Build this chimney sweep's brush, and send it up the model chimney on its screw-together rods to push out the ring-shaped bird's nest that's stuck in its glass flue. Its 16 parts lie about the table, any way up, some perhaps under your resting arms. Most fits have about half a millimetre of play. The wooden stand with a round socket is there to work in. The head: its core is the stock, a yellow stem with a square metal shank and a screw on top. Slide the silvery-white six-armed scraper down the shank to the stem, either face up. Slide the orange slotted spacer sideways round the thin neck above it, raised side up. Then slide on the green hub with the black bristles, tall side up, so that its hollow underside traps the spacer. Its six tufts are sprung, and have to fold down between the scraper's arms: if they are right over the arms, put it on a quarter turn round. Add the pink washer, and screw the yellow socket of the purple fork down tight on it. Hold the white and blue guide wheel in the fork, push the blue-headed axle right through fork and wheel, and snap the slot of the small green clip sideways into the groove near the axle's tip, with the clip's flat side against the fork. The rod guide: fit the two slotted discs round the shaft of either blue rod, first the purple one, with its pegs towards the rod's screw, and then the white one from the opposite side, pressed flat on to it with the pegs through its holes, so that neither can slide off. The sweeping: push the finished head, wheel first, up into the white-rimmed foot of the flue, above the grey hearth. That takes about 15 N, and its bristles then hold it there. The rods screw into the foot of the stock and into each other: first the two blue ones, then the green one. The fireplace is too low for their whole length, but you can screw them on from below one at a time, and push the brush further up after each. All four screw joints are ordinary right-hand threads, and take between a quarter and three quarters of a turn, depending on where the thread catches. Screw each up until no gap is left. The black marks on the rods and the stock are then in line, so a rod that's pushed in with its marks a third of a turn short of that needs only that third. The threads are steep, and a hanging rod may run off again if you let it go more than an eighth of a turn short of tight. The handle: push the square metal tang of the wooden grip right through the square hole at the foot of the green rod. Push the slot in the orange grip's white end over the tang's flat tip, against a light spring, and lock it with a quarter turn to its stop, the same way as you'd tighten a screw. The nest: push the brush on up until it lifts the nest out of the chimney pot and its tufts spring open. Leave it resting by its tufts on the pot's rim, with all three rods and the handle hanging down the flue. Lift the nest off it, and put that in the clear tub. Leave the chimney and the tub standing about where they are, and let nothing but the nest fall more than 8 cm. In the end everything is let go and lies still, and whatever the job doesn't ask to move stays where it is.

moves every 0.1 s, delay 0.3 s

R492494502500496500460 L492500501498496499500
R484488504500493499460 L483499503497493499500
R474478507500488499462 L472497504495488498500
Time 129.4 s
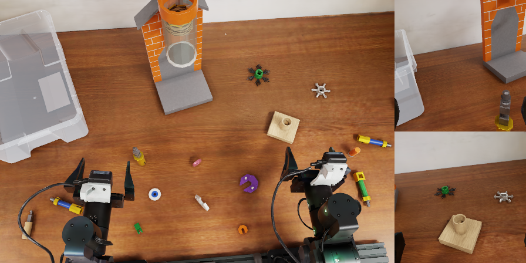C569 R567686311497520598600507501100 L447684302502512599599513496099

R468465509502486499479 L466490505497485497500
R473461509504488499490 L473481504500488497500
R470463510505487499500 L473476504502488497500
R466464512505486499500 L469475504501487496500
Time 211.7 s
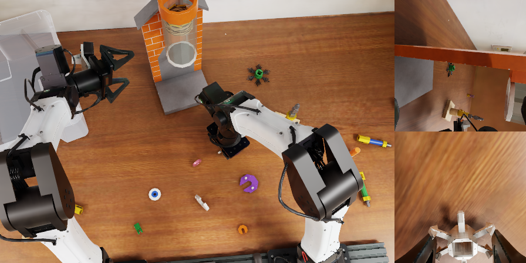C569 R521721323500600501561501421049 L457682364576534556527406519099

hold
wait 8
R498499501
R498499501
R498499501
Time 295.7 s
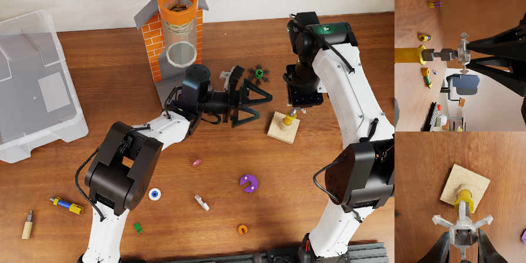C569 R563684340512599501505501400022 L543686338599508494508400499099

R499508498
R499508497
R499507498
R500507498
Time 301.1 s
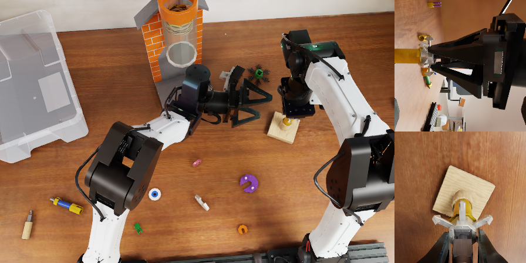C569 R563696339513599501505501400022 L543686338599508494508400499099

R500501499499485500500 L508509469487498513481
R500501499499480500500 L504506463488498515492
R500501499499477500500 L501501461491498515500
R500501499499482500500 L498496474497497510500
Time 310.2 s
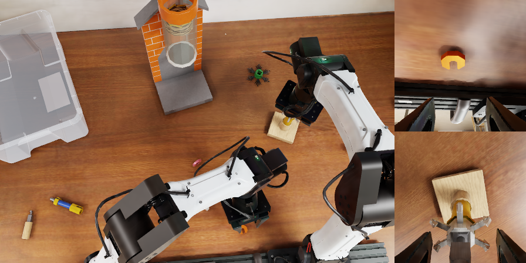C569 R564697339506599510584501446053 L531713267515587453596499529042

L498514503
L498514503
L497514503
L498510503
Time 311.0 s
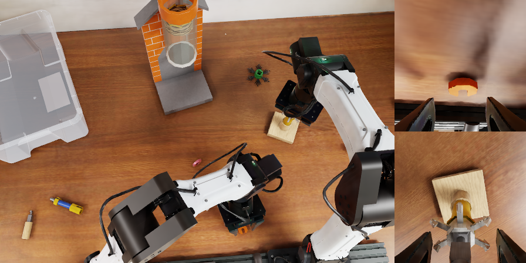C569 R564697339506599510584501446053 L530720266514587452596500529042

L499506503
L499504503
L500503503
L500503503
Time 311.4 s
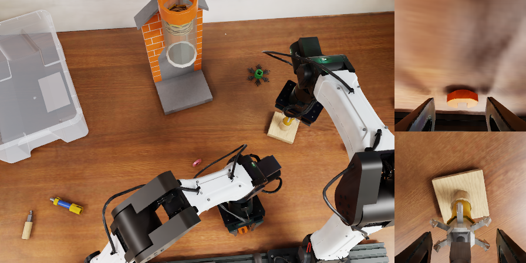C569 R564697339506599510584501446053 L530723266514587452596500529042

L500503503
L500503503
L500503503
L500503503
L500503503
L499502503
L499501503
L499501502
L499501502
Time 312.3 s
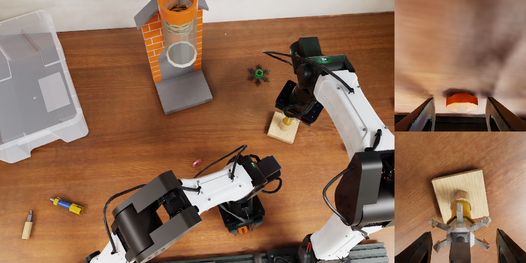C569 R564697339506599510584500446053 L530723266514587452596500529042

L499501502
L499501502
L499501502
L499501502
L499501502
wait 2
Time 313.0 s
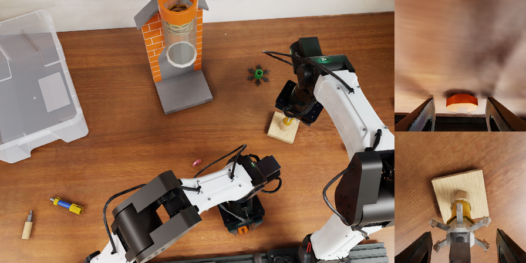C569 R564697339506599510584500446053 L530723267515587452596500529042

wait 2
L500500500501501500495
L500500500501501500495
L500500500501501500495
L501500500501501500495
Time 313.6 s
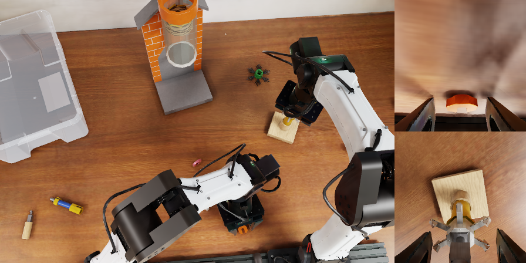C569 R564697339506599510584500446053 L530723267515586452596500529041

L501500500501501500495
L501500500501501499495
L501500500501500500495
L501500500501500500495
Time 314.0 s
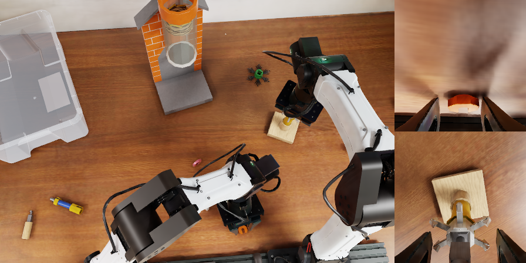C569 R564697339506599510584500446053 L530723267515586452596500529034

L500500500501500500495
L500500500501501500495
L500500500501501500495
L500500500501501500495
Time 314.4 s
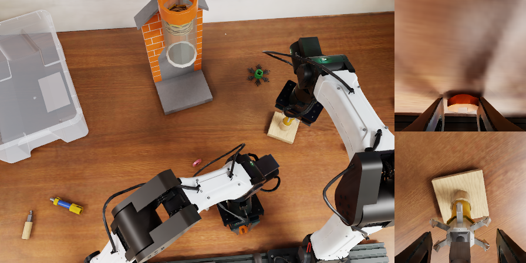C569 R564697339506599510584500446053 L530723267515586451596499529027

L501500501501500500495
L501500500502500500495
R500487500 L502487501502501499495
R500474500 L503475503503502498508
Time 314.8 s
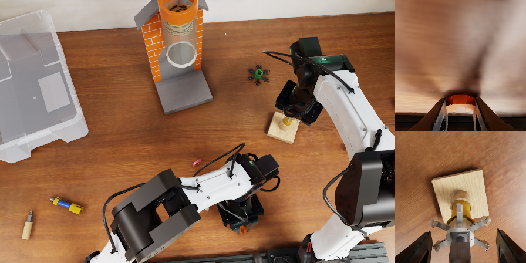C569 R564697339506599510584500446053 L530723267515586451596499529023

R500459502 L509472507506506493500
R500450508504500500500 L519470513509508486500
R500453508505500500500 L525468516510509483500
R513462507504504500500 L527469518511511480500
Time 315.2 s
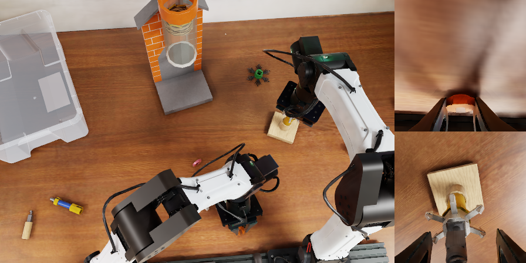C569 R564694337507600507584498446053 L528723266513586451596502528022

R526469506503508500500 L530471521513512477500
R526478506502508500500 L527472518511510480500
R535489505502511500500 L526472517512512480500
R539499502501512500500 L529472519513513478500
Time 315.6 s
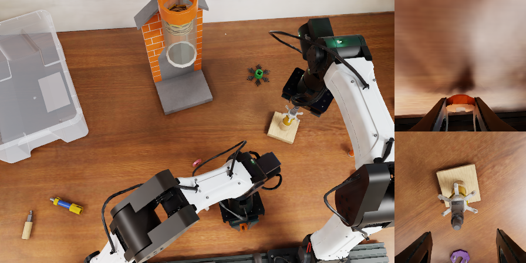C569 R565681338507599509584500445053 L531722269517588455598491518022

R539502500499512500500 L532472522515515476500
R534504499499511500500 L531471522516516477500
R520504500499506500500 L531470522517516477500
R512504500499503500500 L531469522518516477500
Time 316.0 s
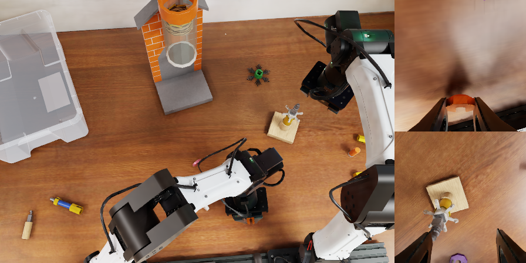C569 R575677338508599510577501436053 L536722274525588461597474505022

R507504501 L531469523518516477500
R506504500 L529468522519517478500
R506504500 L528468521519517479500
R506504500 L527468520519517480500
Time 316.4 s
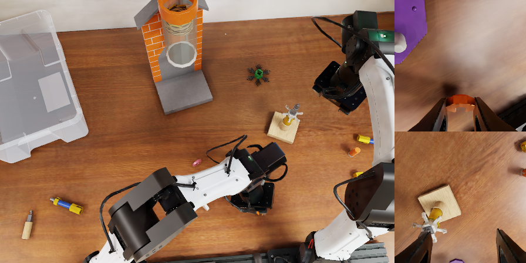C569 R581677338509599510573501432053 L543722280537588469589458486023

R506504500 L527469520520516480500
R506504500 L527470521521516480500
R505504500 L525474520521516482500
R504504500 L522478518520516483500
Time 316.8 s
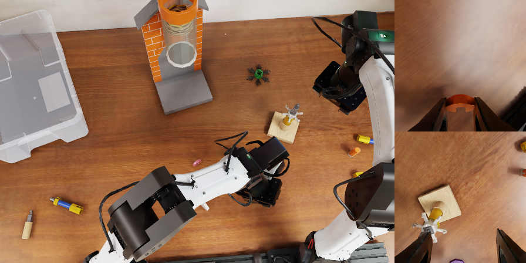C569 R581677338509599510573501432053 L550720286547585476577447464023

R504504500 L521482517520515484500
R503504500 L518487515520515486500
R501503501 L515492511519515488500
R500503501 L514497511520515489500
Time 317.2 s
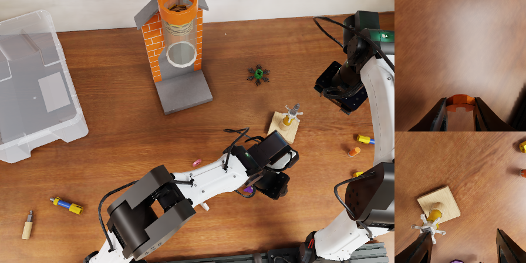C569 R582677338509599510572501431053 L557716293560579486560445442023

R500503501 L513499511520514490500
R500503501 L512499511520514491500
R500503501 L511497510521513491500
R500503501 L511495510521513490500
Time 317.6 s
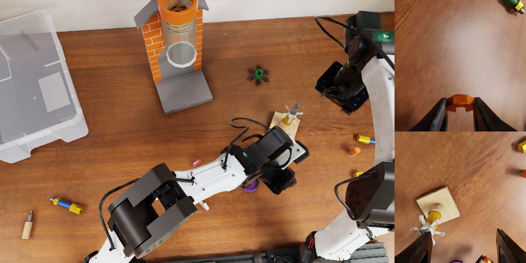C569 R582677338509599510572501431053 L563714299570571494543452423023

R500503501 L510495510522512491500
R500503501 L510495510522512492500
R500502501 L509497509521512493500
L509498508521511493500
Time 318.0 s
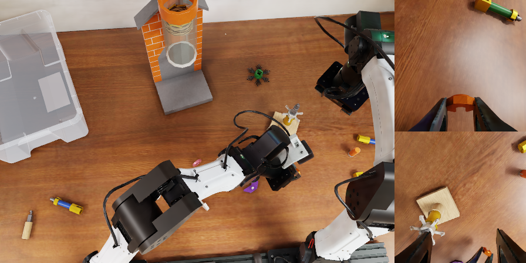C569 R582677338509599510572501431053 L567713304578563501528468410023

L507502506520510493500
L506505504517509495500
L504505501511506497500
L503504499506504499500
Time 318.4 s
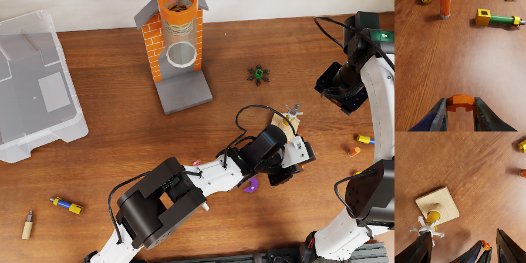C569 R582678338509599509572500431053 L570713308584555507517488402023

L503503498503503499500
L503503498502502499500
L503504498
L502505498
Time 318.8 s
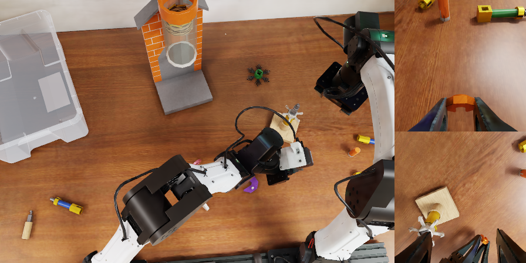C569 R582678338509599509572500431053 L570716309585552509511499401023

L503503498
L503500498
L503497498
L503495498
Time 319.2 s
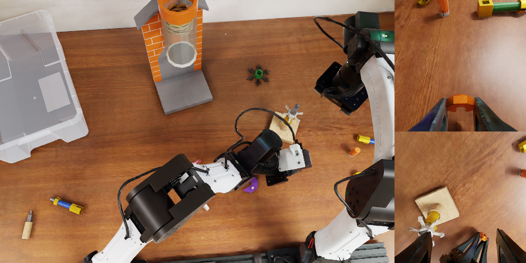C569 R582678338509599509572500431053 L570719309585552509511500401023

L503495498
L503495498
L503495498
L503495498
L503495498
L503495498
L503495498
L503495499
L503495499
L503495499
L503498499
L503500499
L503502499
L502505499
L501508498
